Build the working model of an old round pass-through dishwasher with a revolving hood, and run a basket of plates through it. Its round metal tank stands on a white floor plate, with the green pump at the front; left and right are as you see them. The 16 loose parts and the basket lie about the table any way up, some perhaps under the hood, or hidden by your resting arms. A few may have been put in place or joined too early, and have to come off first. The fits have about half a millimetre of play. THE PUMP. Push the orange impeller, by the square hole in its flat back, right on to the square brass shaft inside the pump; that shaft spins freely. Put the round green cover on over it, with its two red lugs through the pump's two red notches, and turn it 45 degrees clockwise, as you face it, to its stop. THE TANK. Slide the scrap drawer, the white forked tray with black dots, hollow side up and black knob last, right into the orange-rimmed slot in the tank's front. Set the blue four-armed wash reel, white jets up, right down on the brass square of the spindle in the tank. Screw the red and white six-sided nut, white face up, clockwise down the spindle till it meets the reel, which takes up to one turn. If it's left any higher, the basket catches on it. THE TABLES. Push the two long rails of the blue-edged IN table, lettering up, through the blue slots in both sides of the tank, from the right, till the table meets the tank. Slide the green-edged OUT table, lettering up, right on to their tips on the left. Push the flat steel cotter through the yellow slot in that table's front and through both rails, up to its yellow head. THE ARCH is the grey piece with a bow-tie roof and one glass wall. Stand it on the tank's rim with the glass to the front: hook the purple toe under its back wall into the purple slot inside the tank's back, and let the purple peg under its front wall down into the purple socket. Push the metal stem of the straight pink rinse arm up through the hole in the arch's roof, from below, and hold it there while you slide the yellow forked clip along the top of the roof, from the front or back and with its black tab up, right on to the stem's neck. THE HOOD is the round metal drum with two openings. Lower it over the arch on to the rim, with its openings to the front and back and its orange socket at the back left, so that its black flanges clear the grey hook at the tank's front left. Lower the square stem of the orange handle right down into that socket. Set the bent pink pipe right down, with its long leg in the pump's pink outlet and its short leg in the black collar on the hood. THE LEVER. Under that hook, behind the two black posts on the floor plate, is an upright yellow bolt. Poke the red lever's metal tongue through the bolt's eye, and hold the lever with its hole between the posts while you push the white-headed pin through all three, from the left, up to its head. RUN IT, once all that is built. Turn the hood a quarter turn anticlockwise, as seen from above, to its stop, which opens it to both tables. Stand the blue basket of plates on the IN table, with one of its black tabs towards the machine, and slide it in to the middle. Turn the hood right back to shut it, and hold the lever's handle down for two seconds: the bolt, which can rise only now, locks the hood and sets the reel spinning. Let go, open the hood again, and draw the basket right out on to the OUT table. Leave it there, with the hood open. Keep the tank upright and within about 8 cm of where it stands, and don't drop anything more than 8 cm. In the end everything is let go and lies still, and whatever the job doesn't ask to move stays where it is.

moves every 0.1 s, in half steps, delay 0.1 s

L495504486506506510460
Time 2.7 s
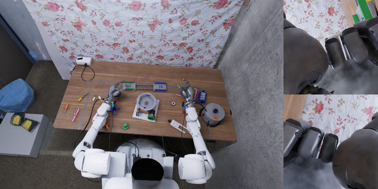C559 R585763437420492560445469423094e602755289 L476775437597499522481545587095e420754302

L489508473513510519460
L480516463515512527461
L480522455516514531475
L478522453518516531493
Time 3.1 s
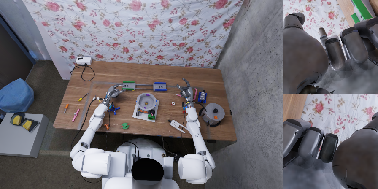C559 R585763437420492560445469423094e602755289 L474776431598512515482534592032e417752301

L478520455518516531500
L478520455518514531500
L480518455518514531500
L480520453518516531500
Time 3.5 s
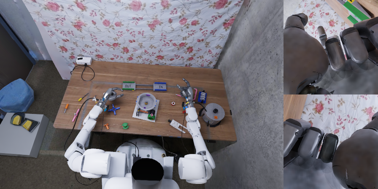C559 R585763437420492560445469423094e602755289 L470779422594532507487517598026e411748300

L478518453518516531500
L478518455518516531500
L478518457518514531500
L476516457518514531500
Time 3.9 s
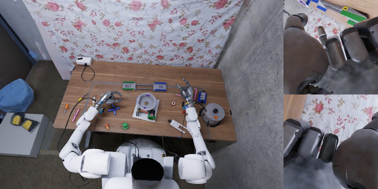C559 R585763437420492560445469423094e602755289 L467783412585552502497501600027e406744299

L478512455518516531500
L480510455520516531500
L480510457519514529500
L480512455517516529500
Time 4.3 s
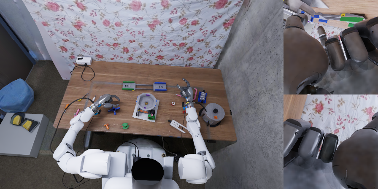C559 R585763437420492560445469423094e602755289 L462786403571570502509488599027e400739296

L482512453518516531500
L482510455520516531500
L482510455519516529500
L482510455517516529500
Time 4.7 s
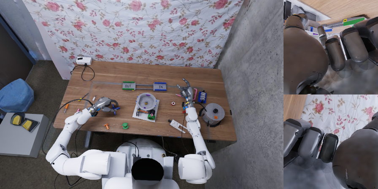C559 R585763437420492560445469423094e602755289 L459789394554584506524478595027e394732292

L482512453518516531500
L482512453520516531500
L484512453518516531500
L484512451518516531500
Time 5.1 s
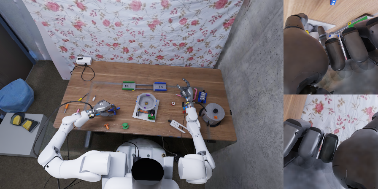C559 R585763437420492560445469423094e602755289 L455792385535593513540473588027e389724287

L486512451518516531500
L486514449517516529500e490478452
L486512449517516529500e497494446
L484508453517514529500
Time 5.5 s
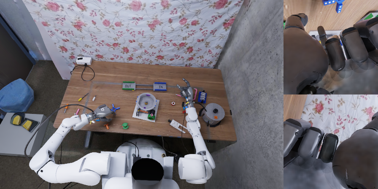C559 R585763437420492560445469423094e602755289 L451795376515596523556473578027e386717280

L484508455519516529500
L486510453519516529500
L488510451517514529500e505500440
L488508453517514529500e507500438
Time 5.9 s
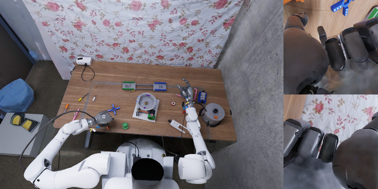C559 R585763437420492560445469423094e602755289 L447798367496593536571477567027e386715269

L488508453517516529500
L486510453517516529500
L488510453517514527500
L496504468511508516500
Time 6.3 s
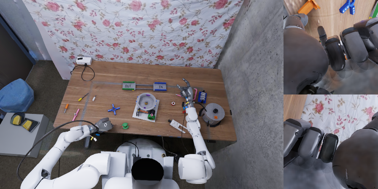C559 R585763437420492560445469423094e602755289 L443800358480585549582487556027e387714258

L499504472509508512500
L491506476511508516500
L495506472509508514500
L497504478507506512500
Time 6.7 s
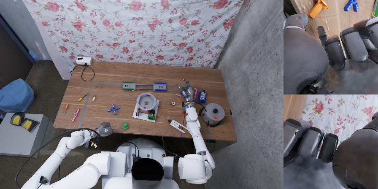C559 R585763437420492560445469423094e602755289 L441802353474578557586492550027e388712251

L497504482504504510500
L497504484504504508500
L497502484504504508500
L497502484504506508500
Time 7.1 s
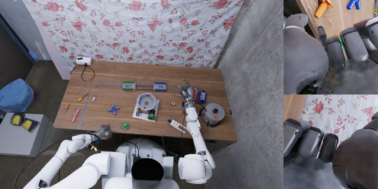C559 R585763437420492560445469423094e602755289 L440802350471574561588497546027e389710247

L497504484506506510500
L500502490504502506500
L504502492
hold
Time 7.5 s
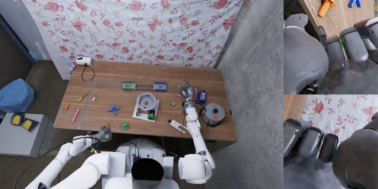C559 R585763437420492560445469423094e602755289 L440803348469570564590500544027e390709245

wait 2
L507508518502496500500
L512514535502490502500
L514516547504490502500
L516518551506490502500
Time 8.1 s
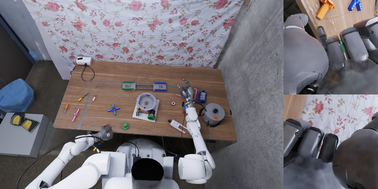C559 R585763437420492560445469423094e602755289 L441805351465569563588500548027e390712247

L508520542504492502500
L504518532
L495516524
L491516520
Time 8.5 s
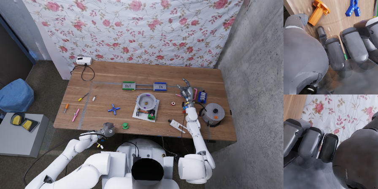C559 R585763437420492560445469423094e602755289 L442809358462568563585500552027e390717252

L495510512
L498502506
L500498504500500500472
L498498504500500500472
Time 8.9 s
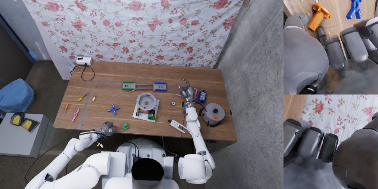C559 R585763437420492560445469423094e602755289 L441811360462568563585500552019e389718255

L498500504500500500491
L498500502502500500491
L500498502502500500491
L500480500
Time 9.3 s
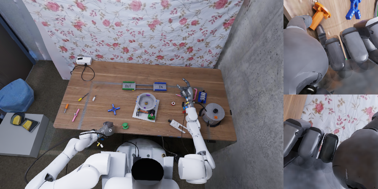C559 R585763437420492560445469423094e602755289 L441810361462567563585500552012e389718255

L500462500
L498444502
L498438502
L498460502
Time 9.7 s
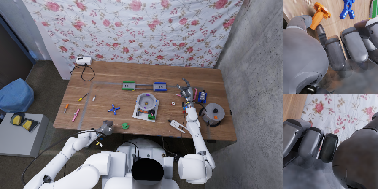C559 R585763437420492560445469423094e602755289 L442803360462568563585499552012e389716253

L496484504
L498500498
hold
hold
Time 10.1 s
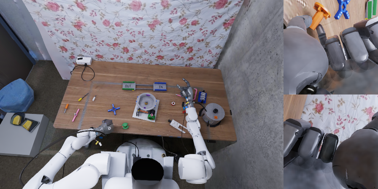C559 R585763437420492560445469423094e603755289 L441799361462567564585499552012e389714252

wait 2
R491504484494490498500 L524482497494502490491
R480508467488480497500 L548466494489506480491
R489506475492486496500 L534468504497506488491
R487506475492488496500 L534468504498504490491
R482510467488482497500 L550464496491506482491
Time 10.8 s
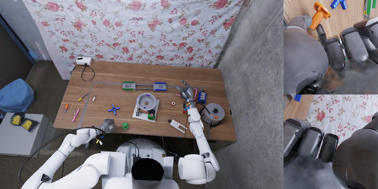C559 R582764432415497552452465419094e607752285 L448795359470574560586494550012e388714254

R482510461486478497500 L560454499491508480491
R489506477492488496500 L532470504495506488491
R487506477492488496500 L538482506496510496491
R480510467490480496500 L556486505492512496491
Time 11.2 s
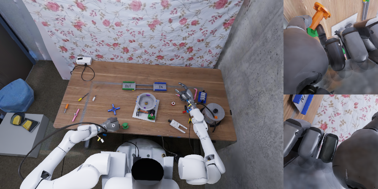C559 R579765426409502542461460417094e613748282 L458789358481580557587487547012e387713259

R482508463488478497500 L570482505492516496491
R491506476492488496500 L542488506496510498491
R489506475492488496500 L543500510496514504491
R480510465488480497500 L559510513494520510491e497476608
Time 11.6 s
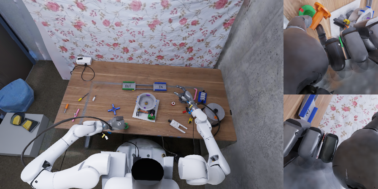C559 R575767420405507530470455416094e617744281 L469786358488584553591488540012e385711272

R480510463486478495500 L567510515495524514491e502476626
R480510463486478495500 L569510517495522514491
R478510461486478497500 L571510521495524516491
R480510463486480497500 L583508520495526514491e561628597
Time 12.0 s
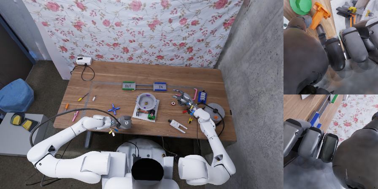C559 R572769414402511516481448417094e621740280 L479789360487585551595497530012e385709289

R480508465488478495500 L597500525496530510491e577616610
R478506463488476495500 L595496525496528508491
R480506467488478497500 L577504522496522510491
R480510465486480497500 L575508518497522512491
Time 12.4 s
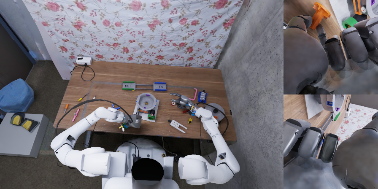C559 R567771405401515496494440420094e625735282 L496792363487586549599509511012e400731310

R478510463486478495500 L575512514497524514491
R478508465488478495500 L571510513497522512491
R476508463486476495500 L566518505501520518491
R476512457484474495500 L564526499505520524491e580490572
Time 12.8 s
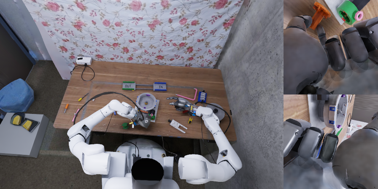C559 R562773397404517479504432427094e626731285 L509795365485586549598519496012e416736327

R482508469488480497500 L552520492505518518491e559486553
R483508473488482497500 L538520494509514516491
R483510471488482495500 L532522494509510518491
R485506473490482496500 L533520488507510516491
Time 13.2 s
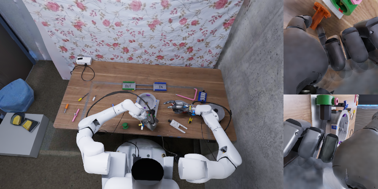C559 R558775389409516462513425435094e627730290 L519800364480581555593533486012e429735336

R489504480492486498500 L526514495506508510491
R491504486494492498500 L514508507504504506491e519482521
R491504488496492498500 L509504518e511476523
R491504486496492498500 L503500524
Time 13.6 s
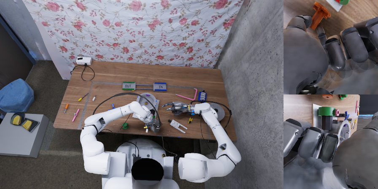C559 R555776385413516453518421441094e626729293 L524803363477578559591539483012e436735340

R492502490496494498500 L503500520
R492504490496494498500 L505500516500502502491
R492502490496494498500 L505500518
R494502490496494500500 L505500518
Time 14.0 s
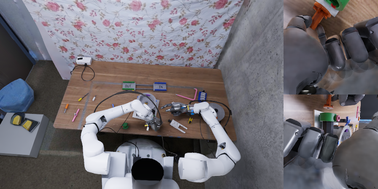C559 R554777383415515449519419444094e626729294 L525803366477577559590540483012e438732342

R496500496 L503498512
L500498504e498486510
Le496488508
L496498504
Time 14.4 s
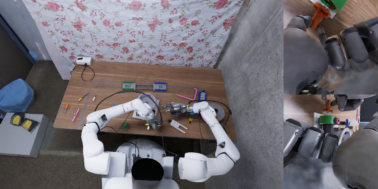C559 R553777382416514447520419446094e626729295 L525803367477577559590540483012e439731343

hold
hold
L503498512504496500491
L505500518506494500491
L505500514504496500491
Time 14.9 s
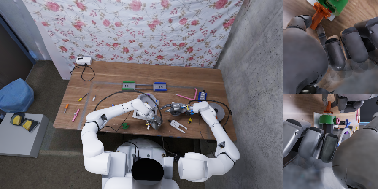C559 R553777382416514447521419446094e626729296 L525803369476576560590541485012e439731344

L504500510502498500491
L503500514504498500491
L502500510
L504500506
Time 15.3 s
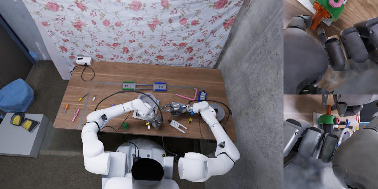C559 R553777382417514447521419446094e626729296 L526803371475574562590541487012e439731344

L504500508
L503500512
L503498512e504486510
L500498510e502488510
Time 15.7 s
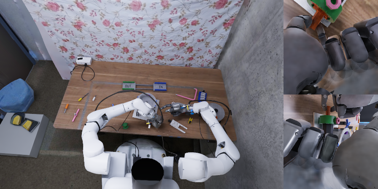C559 R553777382417514447521419446094e626729296 L527803373475575562590541487012e440730344

L498498506
L500500504
hold
L502500508
L505500514502498502491
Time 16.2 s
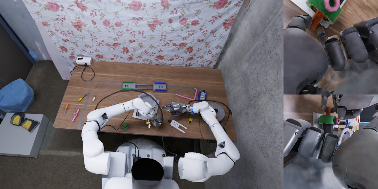C559 R553777382417514447521419446094e626729296 L527803373475575562590541487012e440729345

L503500512
L503500512
L503500514
L502498510
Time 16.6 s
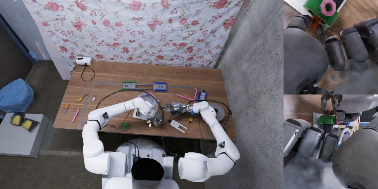C559 R553777382417514447521419446094e626729296 L527803375474574562590541488011e441729346

L500498504
hold
hold
L500498504
L500498504
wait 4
L500500502502500500519
L500500502502500500519
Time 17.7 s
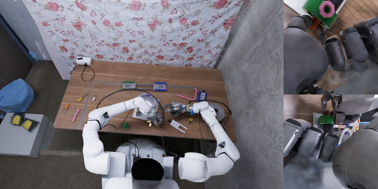C559 R553777382417514447521419446094e626729296 L528803376474574562590542488012e442728346

L500500502502500500512
L500502494
L500502494
L500502494
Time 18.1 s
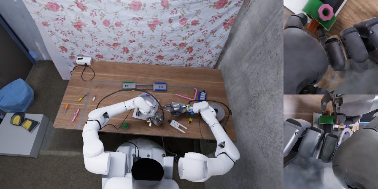C559 R553777382417514447521419446094e626729296 L527803377474573563590542489025e441728346

L502502494
L507486480
L512470465
L494462460492494490516
L470460465489486482516
L445470477487478481508
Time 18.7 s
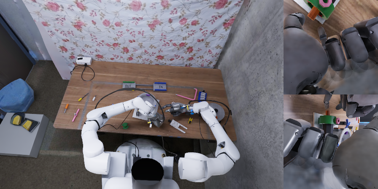C559 R553777382417514447521419446094e626729296 L527796371475576560592538491037e437728345

L439476475483476477500
L437480479483474475500
L439482481485474477500
L443486479483474479500
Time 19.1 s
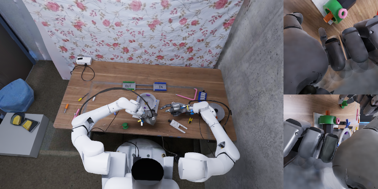C559 R553777382417514447521419446094e626729296 L516790368479586547598521505041e418728335

L445488481481474479500
L447490482481474479500
L449492484481472479500
L453494484481472481500
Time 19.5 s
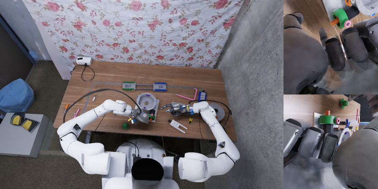C559 R553777382417514447521419446094e626729296 L506787365487594533597506521041e403725323

L453496484481474483500
L455496484481474481500
L455498486479474481500
L455500484479474483500
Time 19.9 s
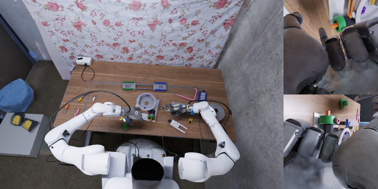C559 R553777382417514447521419446094e626729296 L498784363496598519592496540041e393718311

L455500486479472483500
L457500484479472483500
L457500484479474483500e480462453
L457504484479474483500e484466457
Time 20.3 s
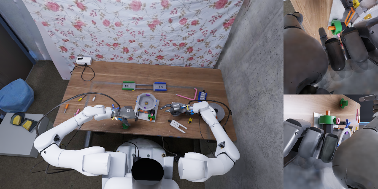C559 R553777382417514447521419446094e626729296 L490782362508600505581490558041e387709302

L455510486479474483500
L453518488477474483500
L451522490477474483500
L452530492477474483500
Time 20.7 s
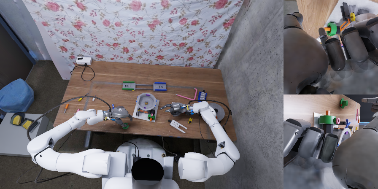C559 R553777382417514447521419446094e626729296 L482782361522597494567489573041e385703295

L454534494475474483500
L458538496477478485500
L466536498483482489500
L476530497486486491500e505542474
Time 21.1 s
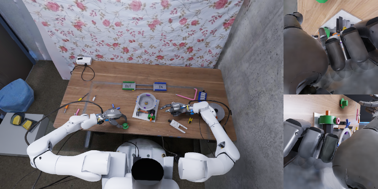C559 R553777382417514447521419446094e626729296 L474787362534593486553494585041e384705291

L482524495488490493500e505546470
L486516499492490492500
L488512501494492492500
L490512498494492494500
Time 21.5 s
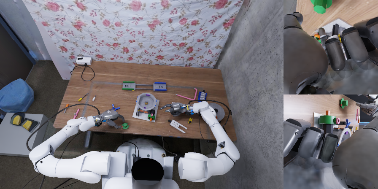C559 R553777382417514447521419446094e626729296 L470791362540590482547497588041e385712287

L490514498492492494500e507536476
L490514496492494494500e511544469
L490510498494492494500
L494504500498496496500
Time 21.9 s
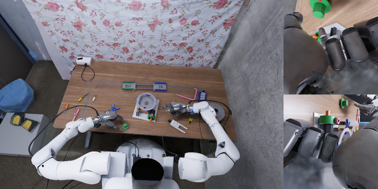C559 R553777382417514447521419446094e626729296 L468794362544588480542500591041e387718284

L498504496e504510492
L500502496
hold
L502502494
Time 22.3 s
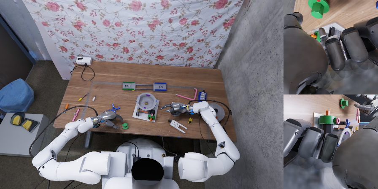C559 R553777382417514447521419446094e626729296 L467794363545587480541499591041e387719283

L502502494
L502502494
L502502494
L502502494
L502502494
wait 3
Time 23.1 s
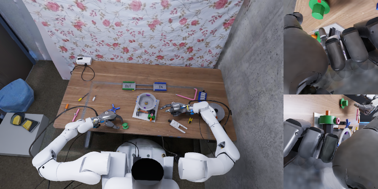C559 R553777382417514447521419446094e626729296 L467794362545587480541500591041e387720283

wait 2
L515520511
L531542523
L535548524498500500500
L531542523
L523534513
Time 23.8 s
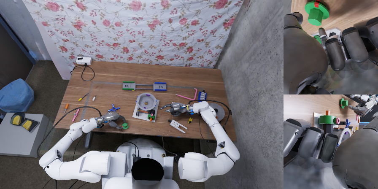C559 R553777382417514447521419446094e626729296 L473802364545587478542501591041e391728284

L518528503
L508516502
L500506504
L496500508502500500460
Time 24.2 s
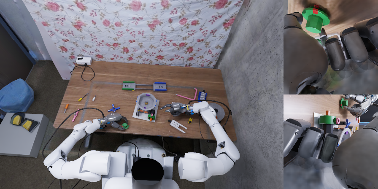C559 R553777382417514447521419446094e626729296 L476807364545587478542501591041e394733285

L498500506502500500460
L498500504500500500479
L498500504500500500479
L498500504500500500479
